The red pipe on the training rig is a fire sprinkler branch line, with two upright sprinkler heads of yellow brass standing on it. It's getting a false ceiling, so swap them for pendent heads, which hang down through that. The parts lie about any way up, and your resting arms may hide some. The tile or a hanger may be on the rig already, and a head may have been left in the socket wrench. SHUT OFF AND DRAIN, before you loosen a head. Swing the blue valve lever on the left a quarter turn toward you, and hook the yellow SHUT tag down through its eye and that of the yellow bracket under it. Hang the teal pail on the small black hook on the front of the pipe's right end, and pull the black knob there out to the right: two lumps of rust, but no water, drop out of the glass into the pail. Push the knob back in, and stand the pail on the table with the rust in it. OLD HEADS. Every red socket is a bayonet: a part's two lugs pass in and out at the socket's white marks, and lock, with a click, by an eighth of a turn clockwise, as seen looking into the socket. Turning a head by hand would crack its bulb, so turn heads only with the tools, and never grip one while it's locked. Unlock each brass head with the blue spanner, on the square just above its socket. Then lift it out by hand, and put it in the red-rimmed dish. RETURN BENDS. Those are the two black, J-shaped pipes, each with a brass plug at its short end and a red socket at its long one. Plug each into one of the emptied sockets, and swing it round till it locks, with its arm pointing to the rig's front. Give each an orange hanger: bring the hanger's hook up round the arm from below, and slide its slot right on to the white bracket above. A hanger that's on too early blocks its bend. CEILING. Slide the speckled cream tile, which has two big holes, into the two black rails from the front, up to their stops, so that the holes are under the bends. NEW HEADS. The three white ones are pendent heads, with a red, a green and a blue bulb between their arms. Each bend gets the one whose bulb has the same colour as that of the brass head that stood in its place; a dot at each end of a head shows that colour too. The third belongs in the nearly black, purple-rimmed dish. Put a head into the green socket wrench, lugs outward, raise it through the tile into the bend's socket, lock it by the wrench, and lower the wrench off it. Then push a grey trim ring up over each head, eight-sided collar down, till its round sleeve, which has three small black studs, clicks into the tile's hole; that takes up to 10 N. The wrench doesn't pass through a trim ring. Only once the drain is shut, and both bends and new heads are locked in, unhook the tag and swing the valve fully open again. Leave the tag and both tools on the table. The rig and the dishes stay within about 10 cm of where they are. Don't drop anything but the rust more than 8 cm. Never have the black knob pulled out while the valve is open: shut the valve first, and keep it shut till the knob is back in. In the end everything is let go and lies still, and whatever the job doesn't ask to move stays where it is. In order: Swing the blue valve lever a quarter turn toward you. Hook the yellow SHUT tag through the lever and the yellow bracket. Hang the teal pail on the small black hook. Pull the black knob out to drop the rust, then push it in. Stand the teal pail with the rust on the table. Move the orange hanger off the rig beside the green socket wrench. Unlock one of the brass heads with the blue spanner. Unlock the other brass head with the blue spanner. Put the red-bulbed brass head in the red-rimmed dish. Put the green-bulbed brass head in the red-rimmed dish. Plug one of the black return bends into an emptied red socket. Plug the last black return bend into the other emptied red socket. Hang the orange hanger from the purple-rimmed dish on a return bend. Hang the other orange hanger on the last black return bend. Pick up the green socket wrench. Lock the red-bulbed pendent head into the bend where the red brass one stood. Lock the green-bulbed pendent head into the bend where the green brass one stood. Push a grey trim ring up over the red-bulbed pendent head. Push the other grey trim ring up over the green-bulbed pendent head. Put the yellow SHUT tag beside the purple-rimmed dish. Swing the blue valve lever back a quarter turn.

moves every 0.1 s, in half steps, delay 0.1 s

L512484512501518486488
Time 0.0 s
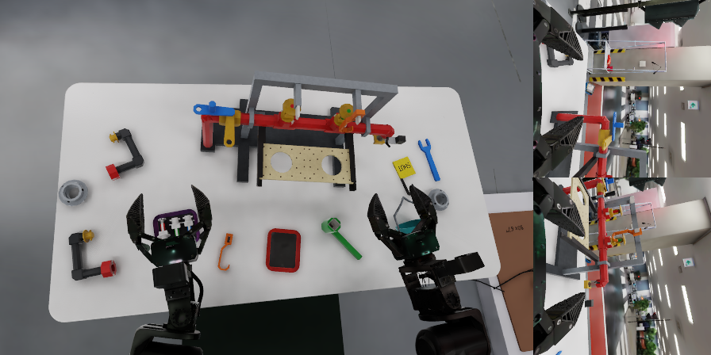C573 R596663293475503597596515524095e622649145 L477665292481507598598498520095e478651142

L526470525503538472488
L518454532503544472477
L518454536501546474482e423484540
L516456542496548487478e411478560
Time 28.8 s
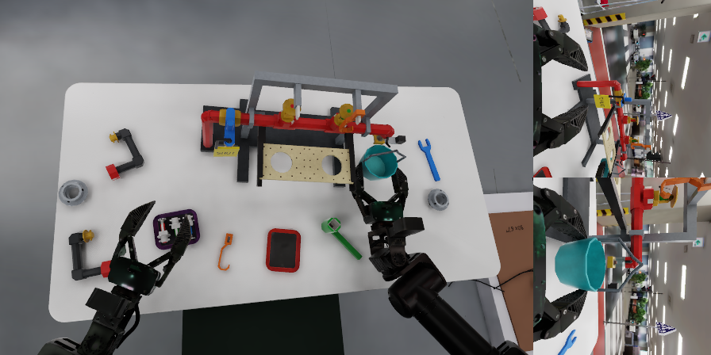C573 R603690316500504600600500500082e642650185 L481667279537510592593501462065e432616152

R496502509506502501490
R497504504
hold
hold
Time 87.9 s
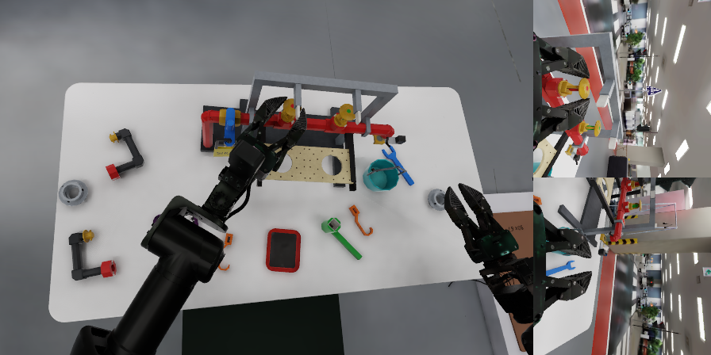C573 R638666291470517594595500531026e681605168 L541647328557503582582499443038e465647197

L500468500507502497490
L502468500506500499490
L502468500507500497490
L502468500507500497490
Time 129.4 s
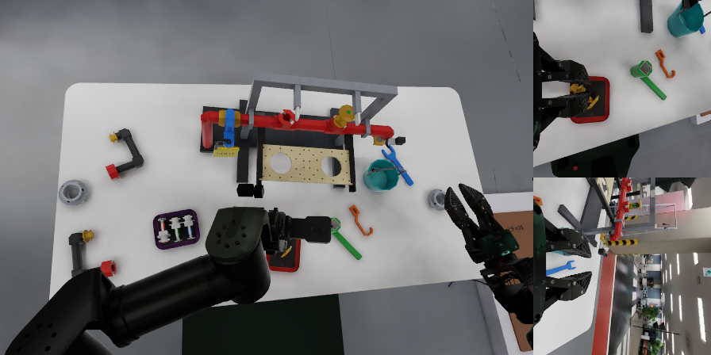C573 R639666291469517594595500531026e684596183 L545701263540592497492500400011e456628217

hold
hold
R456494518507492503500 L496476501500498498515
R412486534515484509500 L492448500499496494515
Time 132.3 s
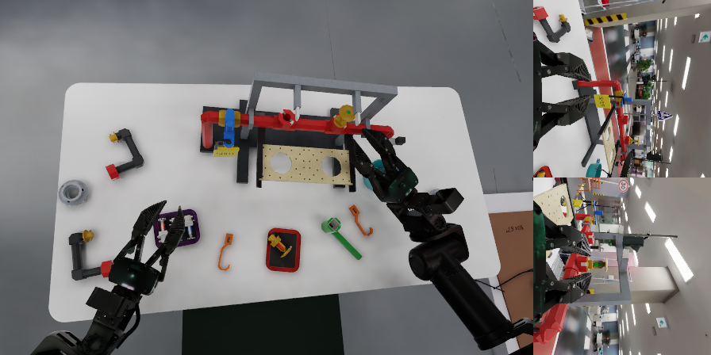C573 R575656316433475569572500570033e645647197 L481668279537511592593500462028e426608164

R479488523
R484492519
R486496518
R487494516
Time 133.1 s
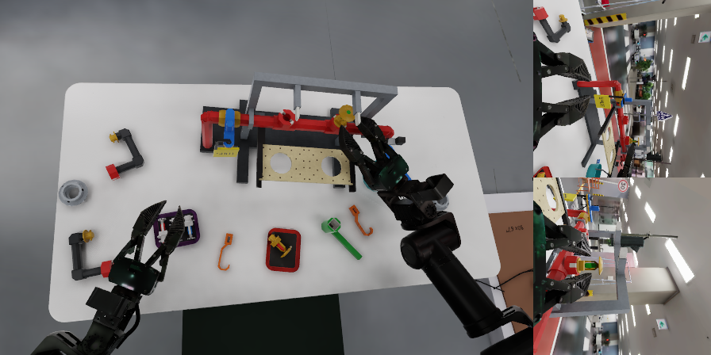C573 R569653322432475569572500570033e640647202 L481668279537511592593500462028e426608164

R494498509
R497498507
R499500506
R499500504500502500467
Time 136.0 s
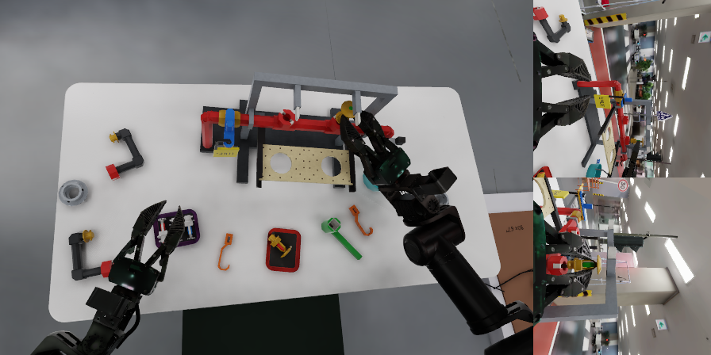C573 R567647324432475569572500570018e642646203 L481668279537511592593500462028e426608164

hold
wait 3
R511504476496496497490
R522510451495494495490
R521514425489488492490
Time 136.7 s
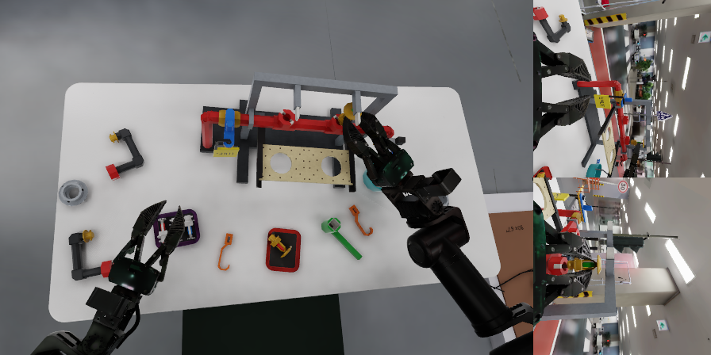C573 R569647321431476569571500571018e646645201 L481668279537511592593500462028e426608164

R511516410482484488490
R504510397479480484490
R497508387477476481490
R487512388477472479490
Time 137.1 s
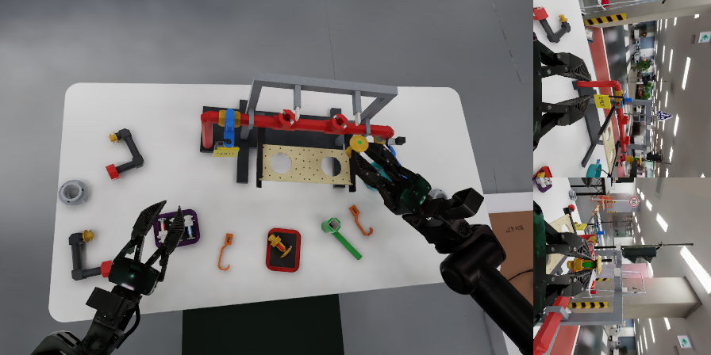C573 R571650303422492562562504578018e663635192 L481668279537511592593500462028e426608164

R480516390477472479490
R466526400481470480490e537446489
R457536406486468479490e517472497
R446544418490470480490
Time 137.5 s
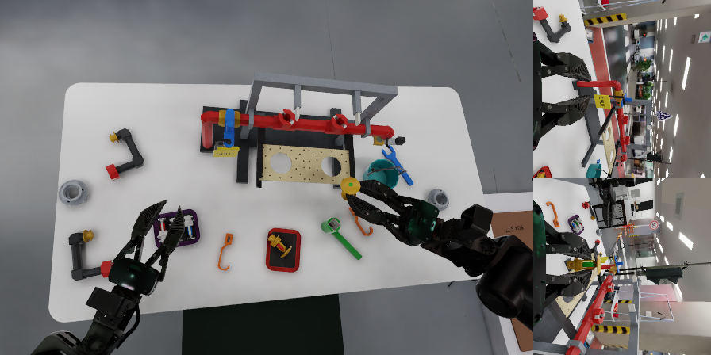C573 R566655282411513544546509589018e674621188 L481668279537511592593500462028e426608164

R439550425492470480490
R437556427492470478490
R440558429494472477490
R451566438497478473490
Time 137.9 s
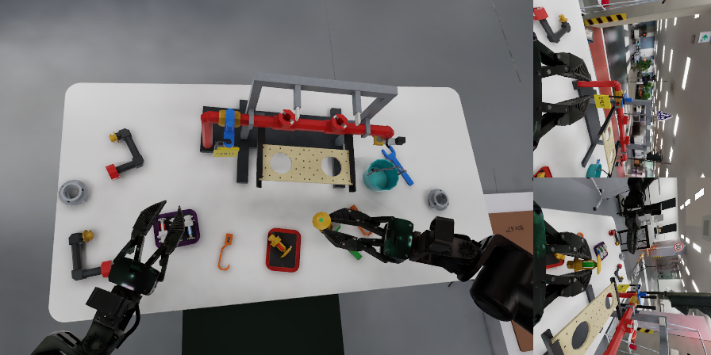C573 R556668266408532524528509596018e673622191 L481668279537511592593500462028e426608164

R458576441500482469490
R465582447504486468490
R469586451506488469490
R474584456503490472490
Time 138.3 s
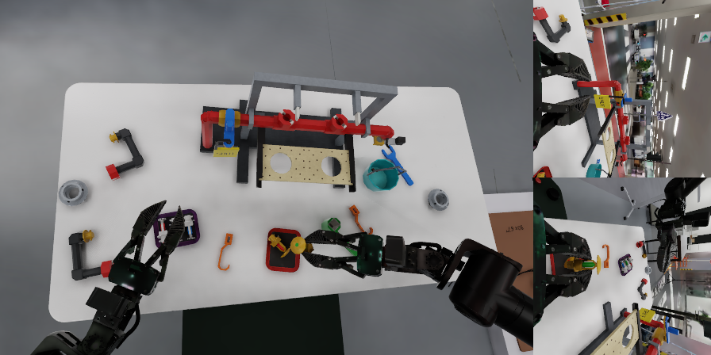C573 R549685256416553514518502598018e669627195 L481668279537511592593500462028e426608164

R477578463502492478490
R483562474503494486490
R489552484500496492490
R495536493
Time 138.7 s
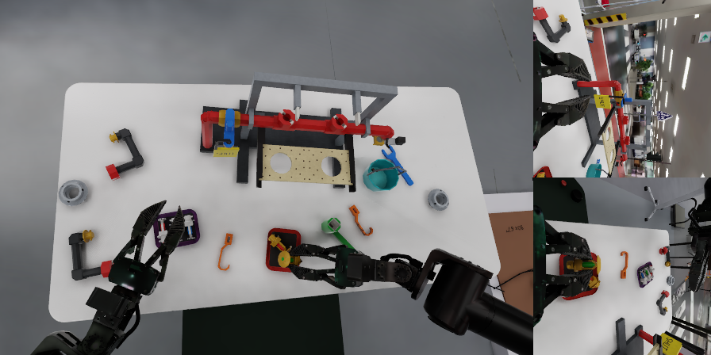C573 R546700250424564512513497599018e663632198 L481668279537511592593500462028e426608164

R497522495
R498512498
R498506498
hold
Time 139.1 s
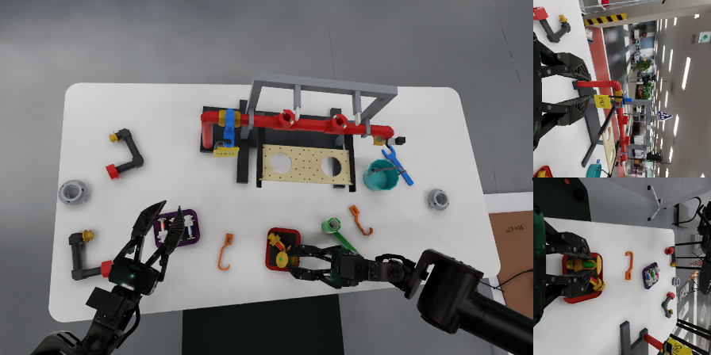C573 R546703250425565512513497599018e662634198 L481668279537511592593500462028e426609164

R498502498
R499502496
R499502496
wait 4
R500500500500500500514 L483520523489486502500
R500500500500500500511 L465540546477470504500
R502498500500500500509 L464540558473464503500
R506496499 L465540565473464501500
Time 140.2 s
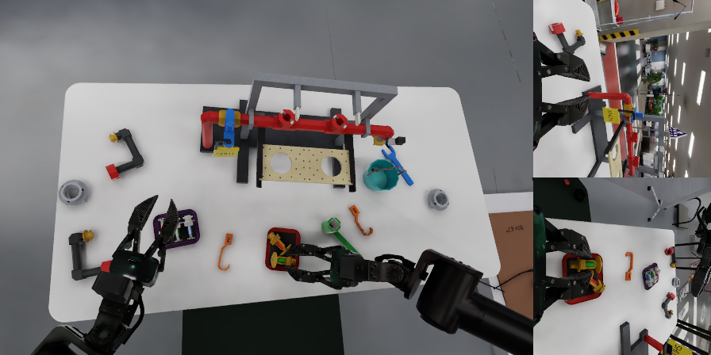C573 R545704249425565511513497599026e662633198 L475675284522524595597499478028e427611165

R519484498 L464540569473462501500
R531474498 L462538572473460503500
R550462506503506505500 L463536574473462501500
R565454512505512507500 L461538576471462501500
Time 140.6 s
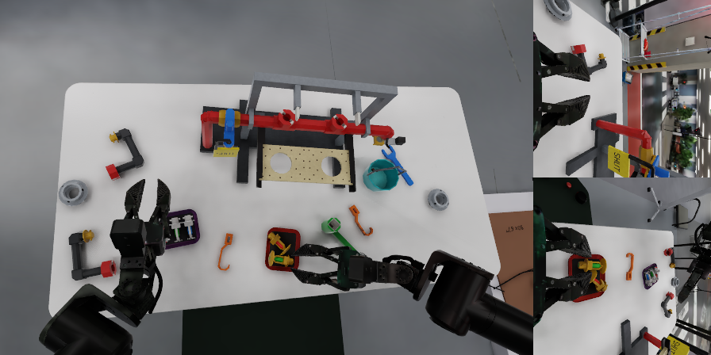C573 R550700249424564512513497599028e666629196 L465687297493545589600500508028e432622170

R585456526508524510500 L457542573471460503505
R590454538511530514500 L459538576473460503505
R600462540511536516500 L467536567477466502500
R605466549513540519500 L470528559481472502500
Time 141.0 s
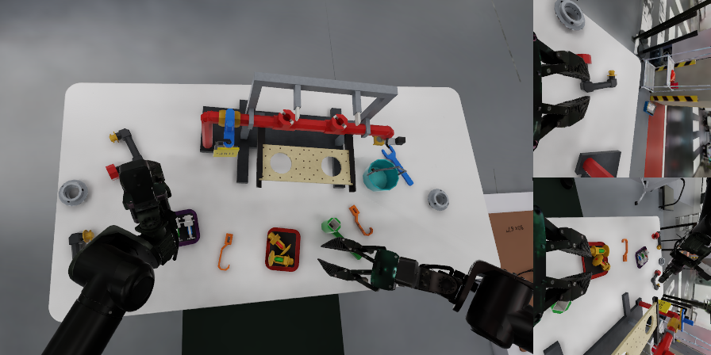C573 R565689255421554530532493595028e677615189 L455698309468563571593507536031e444636186

R609470547513540519500 L478522541485480501500
R609470547513542519500 L488512528490488500500
R607470547512542521500 L493506513494494499500
R605470547512542521500 L501500506
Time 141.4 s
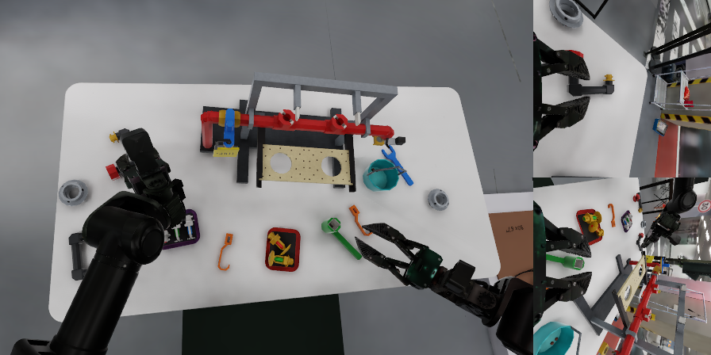C573 R586680267428536559560491579028e682602185 L451703316459569559587512547032e453639199

R607468549512542521500
R605468549512540521500
R591472544511536518500
R578476539509532516500
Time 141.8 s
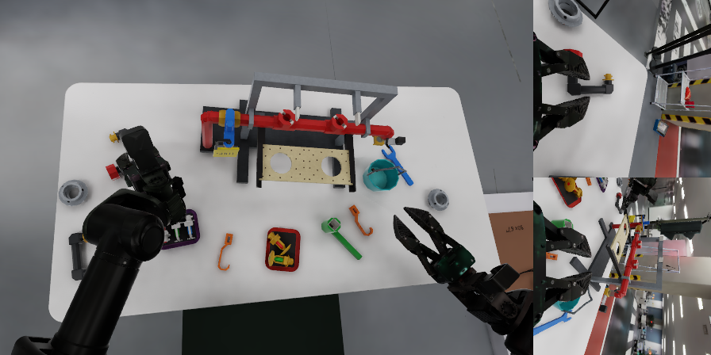C573 R607672277444518581582496557028e683602183 L451703317459569559587512547032e453639200

R556480529506522511500
R539486520505516507500
R520492512504508503500e498510487
R507498505e498506489
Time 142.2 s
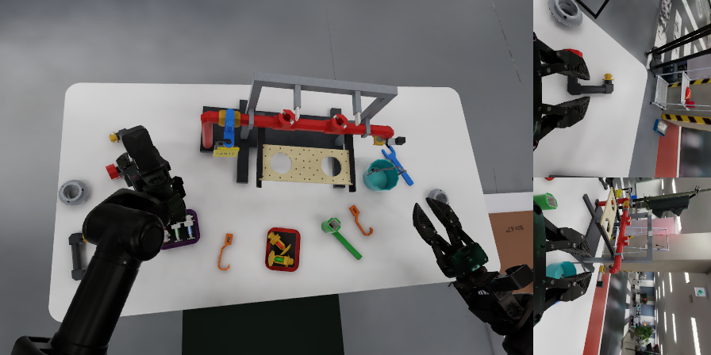C573 R617668282456511589589500545028e682604181 L451703317459569559587512547032e453639200

R504500503
hold
hold
hold
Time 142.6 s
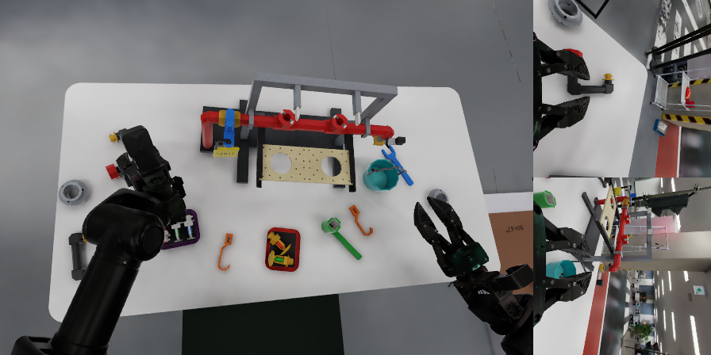C573 R618668283456510589590500544028e682605180 L451703317459569559587512547032e454639200

hold
L491524515
L484544530
L486534520
L489518516498500500500
L486516520
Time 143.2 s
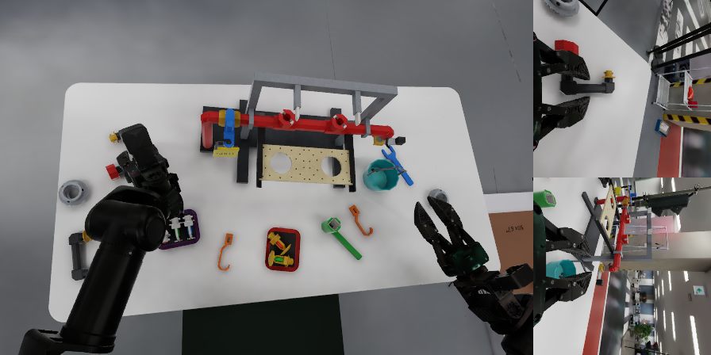C573 R618668283456510589590500544028e682605180 L449709321459570558587512547032e457639204

L487512514
L493508507
L498504502500500502468
L500502500500500502468
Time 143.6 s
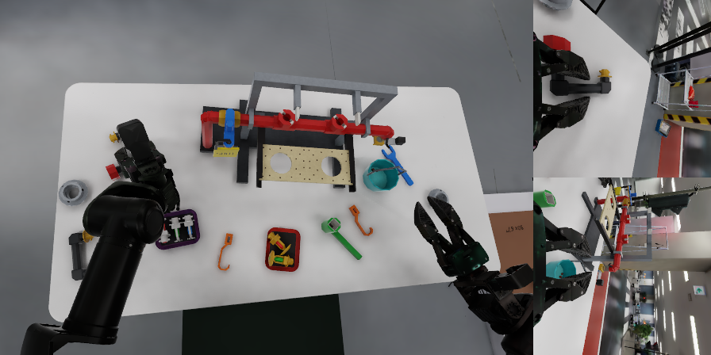C573 R618668283456510589590500544028e682605180 L448711323459570559588511547028e458639206

L500502498500500500478
L498502498500500500483
L498502498500500500483
L498502498500500500483
L500486498
L500470498
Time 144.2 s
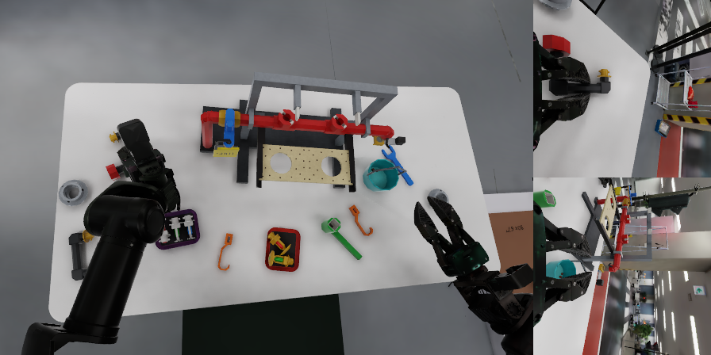C573 R618668283456510589590500544028e682605180 L448711323459570558587512547018e458639206

L500458502
L497450507
L497466507
L497482507
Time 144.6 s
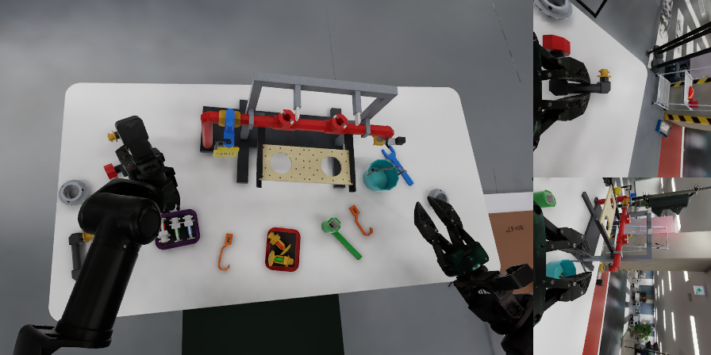C573 R618668283456510589590500544028e682605180 L448705322459571558588512547018e456638205

L499490506
L499490506
L499492504
L498496502
